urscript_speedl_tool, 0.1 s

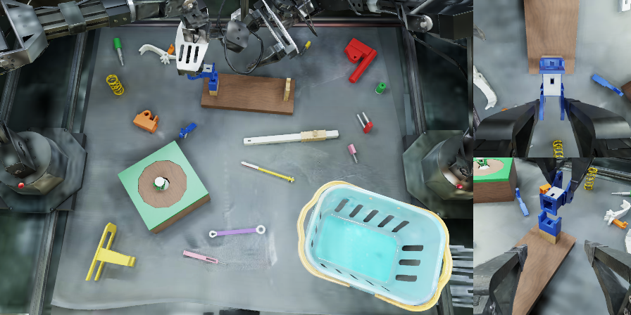R 3 759 512, -83 32 -46, -49 -1 87, 61. L -107 745 472, -1 100 -2, -10 -2 -99, 28. Camera 862, -2 95 32, 100 2 0

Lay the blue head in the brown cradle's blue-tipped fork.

speedl(in_tool([0.000, 0.000, 0.000, 0.00, 0.00, 0.00]), a=5) # right
rq_move(0) # right
speedl(in_tool([0.014, 0.000, 0.020, 0.06, 0.16, -0.01]), a=5) # left
rq_move(255) # left
